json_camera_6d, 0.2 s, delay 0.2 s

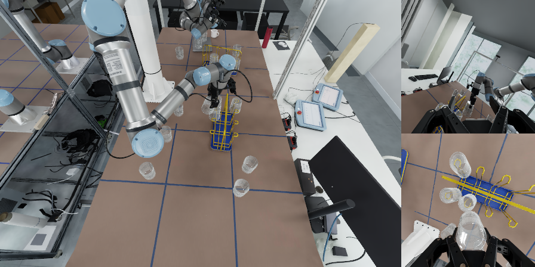R 59 -190 1030, -19 42 89, 20 90 -39, 71. L 114 -658 1030, 27 83 -48, -82 -7 -57, 88. Camera 1004, 1 -57 -82
{"right": {"position": [0.059, -0.190, 1.030], "rotation": [0.962, -0.105, 0.253, 0.200, 0.900, -0.388], "gripper": 0.071}, "left": {"position": [0.114, -0.658, 1.030], "rotation": [0.507, -0.548, -0.666, -0.820, -0.068, -0.569], "gripper": 0.088}}

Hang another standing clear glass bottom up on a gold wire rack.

{"right": {"position": [0.082, -0.148, 1.001], "rotation": [0.972, -0.184, 0.145, 0.234, 0.797, -0.556], "gripper": 0.041}, "left": {"position": [0.114, -0.658, 1.030], "rotation": [0.507, -0.547, -0.666, -0.820, -0.067, -0.569], "gripper": 0.087}}
